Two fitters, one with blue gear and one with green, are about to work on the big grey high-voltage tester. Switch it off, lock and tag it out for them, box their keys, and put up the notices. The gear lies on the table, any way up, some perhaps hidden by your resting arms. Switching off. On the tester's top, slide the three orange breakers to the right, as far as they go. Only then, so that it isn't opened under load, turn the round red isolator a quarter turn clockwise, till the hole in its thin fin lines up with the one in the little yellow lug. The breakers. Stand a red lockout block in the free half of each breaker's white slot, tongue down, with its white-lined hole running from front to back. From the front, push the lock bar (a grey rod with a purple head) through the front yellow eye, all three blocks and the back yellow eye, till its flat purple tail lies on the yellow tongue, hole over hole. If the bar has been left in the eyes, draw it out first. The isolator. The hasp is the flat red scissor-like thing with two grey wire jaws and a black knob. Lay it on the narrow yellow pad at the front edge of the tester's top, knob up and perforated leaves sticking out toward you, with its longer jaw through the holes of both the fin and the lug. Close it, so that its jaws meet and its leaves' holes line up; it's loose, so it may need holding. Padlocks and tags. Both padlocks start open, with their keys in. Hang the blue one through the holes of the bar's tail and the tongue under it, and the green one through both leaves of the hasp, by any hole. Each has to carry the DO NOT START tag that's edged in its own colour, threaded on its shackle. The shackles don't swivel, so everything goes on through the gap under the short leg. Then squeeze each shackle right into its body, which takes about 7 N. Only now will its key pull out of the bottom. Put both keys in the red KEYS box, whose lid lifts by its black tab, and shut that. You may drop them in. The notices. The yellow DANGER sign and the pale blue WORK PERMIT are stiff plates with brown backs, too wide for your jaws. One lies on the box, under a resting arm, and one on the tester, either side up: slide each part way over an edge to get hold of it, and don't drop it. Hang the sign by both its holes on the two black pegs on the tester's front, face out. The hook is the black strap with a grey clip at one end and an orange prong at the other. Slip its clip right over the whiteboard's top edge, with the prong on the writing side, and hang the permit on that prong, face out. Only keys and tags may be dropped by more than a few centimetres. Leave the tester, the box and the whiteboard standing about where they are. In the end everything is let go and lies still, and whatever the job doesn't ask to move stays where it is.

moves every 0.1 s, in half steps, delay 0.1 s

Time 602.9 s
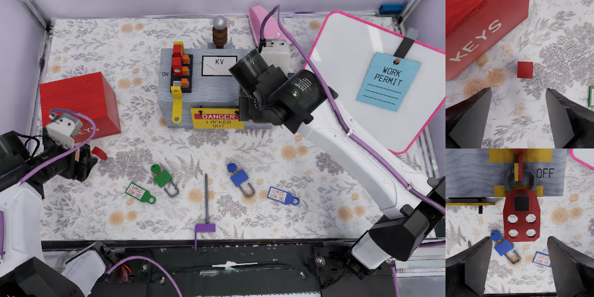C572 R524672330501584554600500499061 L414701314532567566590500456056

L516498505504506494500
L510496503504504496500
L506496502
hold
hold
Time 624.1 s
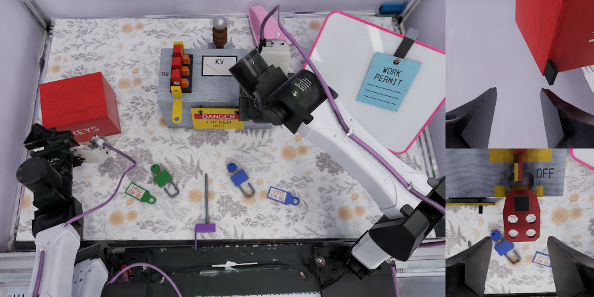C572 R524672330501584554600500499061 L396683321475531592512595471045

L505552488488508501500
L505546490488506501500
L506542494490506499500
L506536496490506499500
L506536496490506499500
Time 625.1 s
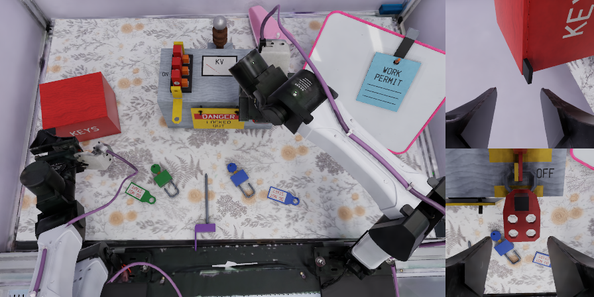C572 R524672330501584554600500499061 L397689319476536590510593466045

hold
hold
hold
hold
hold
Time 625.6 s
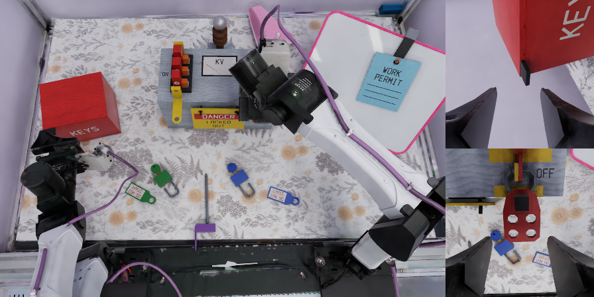C572 R524672330501584554600500499061 L397690319477535591509594466045

hold
L498502506
L493504514
L491506519
L490500525
L488488529
L486478533508500505500
L484472535510498505500
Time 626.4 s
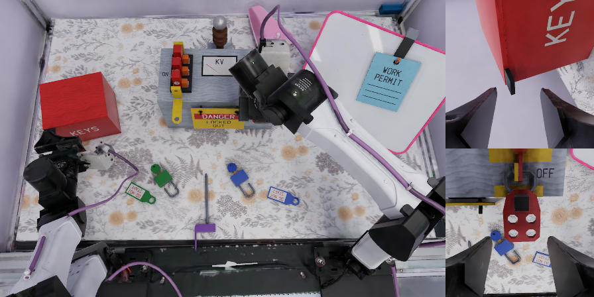C572 R524672330501584554600500499061 L396695321478540589511592462045

L483464539510498505500
L486460533512498505500
L486460527512498505500
L491464519510498505500
L491468517508498505500
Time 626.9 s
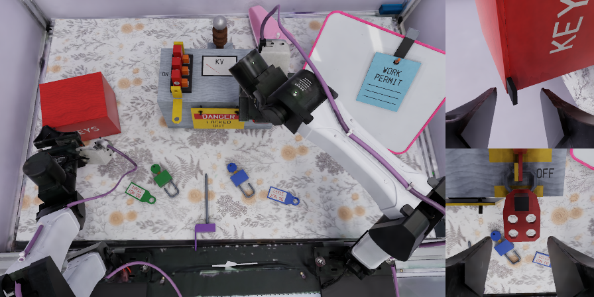C572 R524672330501584554600500499061 L395695324478538590510592463045

L491470515506498504483
L491470515506498504483
L493474514506498502487
L496486506
hold
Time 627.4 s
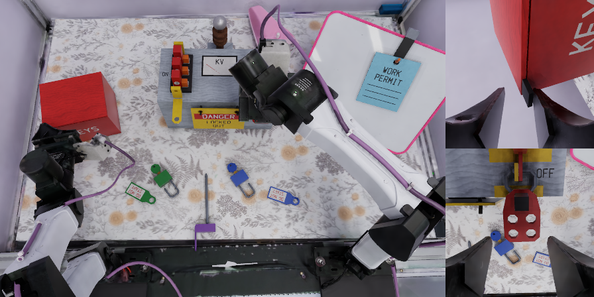C572 R524672330501584554600500499061 L394692326477536591509593466029

hold
hold
L498490502498500500500
L498480504496500500500
L497466508492500497500
L497454508490500497500
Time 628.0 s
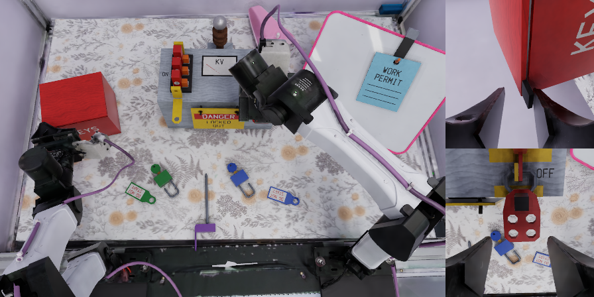C572 R524672330501584554600500499061 L393691327477538589510592463028

L499444512486500497500
L499448512482500495500
L499460514474500494500
L499468512472500492500
L499478516468500492500
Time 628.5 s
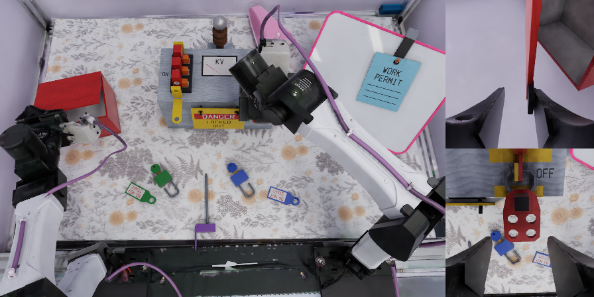C572 R524672330501584554600500499061 L392675333477542588511591459028

L497486518467500490500
L496492524467500490500
L496492526467500490500
L496494526467502490500
L496496526467502490500
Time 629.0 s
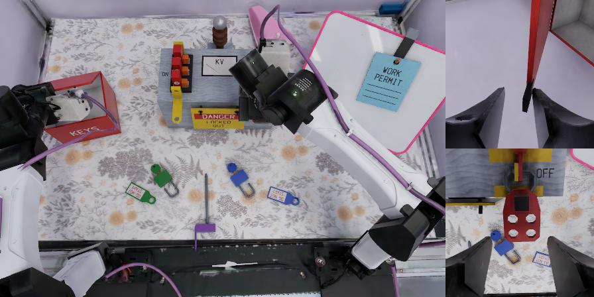C572 R524672330501584554600500499061 L390667340478554582514584448028

L496498528467502490500
L496498530469500490500
L494500532468500492500
L494502532468500492500
L494506534469500490500
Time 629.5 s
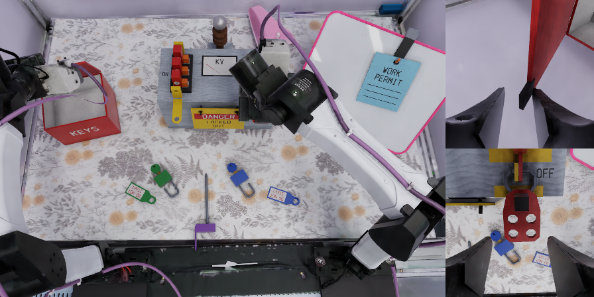C572 R524672330501584554600500499061 L387661351481566572517575436028

L494508534469500490500
L499516516474500492500
L501522510474500492500
L502526504474500492500
L499524508476500492500
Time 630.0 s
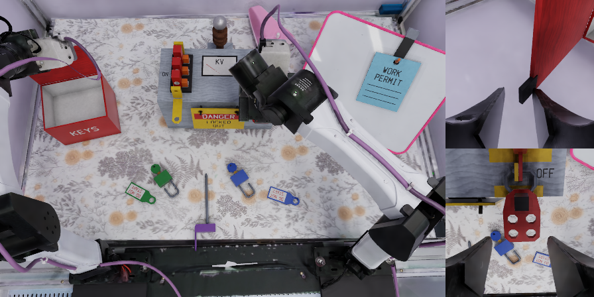C572 R524672330501584554600500499061 L386658358482573566518568429028

L499528508476500492500
L502530502478500493500
L502528500480500493500
L502528496482500493500
L504528496482500493500
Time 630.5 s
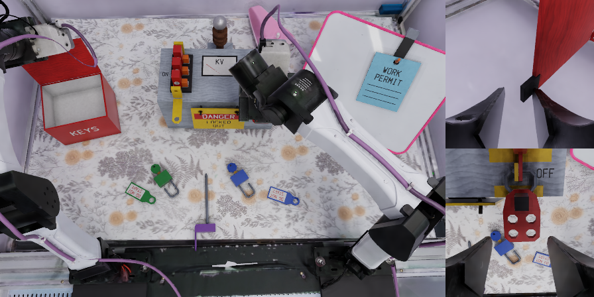C572 R524672330501584554600500499061 L384658363483577561519563425028

L502528498482500493500
L502528502482500493500
L504526496484500493500
L505526490486500495500
L507526484488500495500
